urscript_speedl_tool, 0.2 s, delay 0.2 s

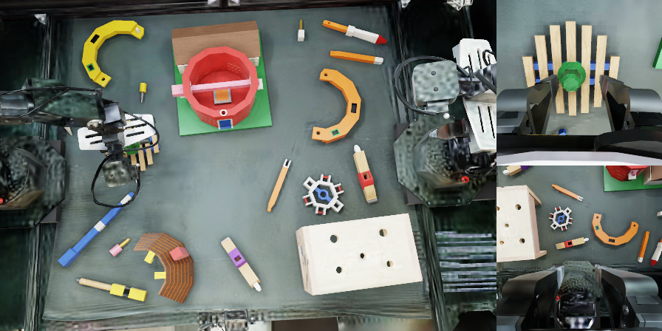R 288 584 209, -24 97 1, -5 -2 100, 38. L -254 857 253, 2 100 1, 98 -2 21, 46. Camera 901, 0 97 23, 100 0 0

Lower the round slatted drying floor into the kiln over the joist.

speedl(in_tool([0.000, 0.000, 0.000, 0.00, 0.00, 0.00]), a=5) # right
rq_move(102) # right
speedl(in_tool([0.000, 0.000, 0.000, 0.00, 0.00, 0.00]), a=5) # left
rq_move(64) # left
